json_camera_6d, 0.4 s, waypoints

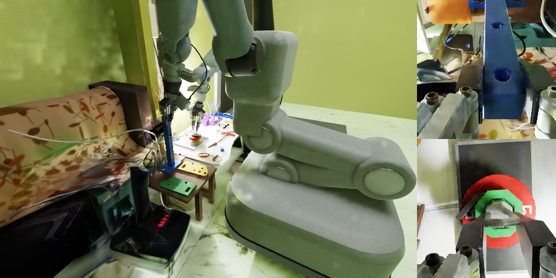R -76 -56 1140, -13 96 25, -85 -24 47, 23. L -167 -58 803, -21 80 55, -47 41 -78, 24. Camera 567, -1 -89 -46
{"right": {"position": [-0.076, -0.056, 1.140], "rotation": [-0.509, 0.152, -0.847, -0.851, -0.237, 0.469], "gripper": 0.023}, "left": {"position": [-0.167, -0.058, 0.803], "rotation": [0.858, 0.426, -0.288, -0.467, 0.413, -0.782], "gripper": 0.024}}

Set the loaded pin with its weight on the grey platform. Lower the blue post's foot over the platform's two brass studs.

{"right": {"position": [-0.075, -0.055, 1.140], "rotation": [-0.508, 0.153, -0.848, -0.852, -0.236, 0.468], "gripper": 0.000}, "left": {"position": [-0.161, -0.066, 0.805], "rotation": [0.856, 0.432, -0.286, -0.468, 0.408, -0.784], "gripper": 0.000}}
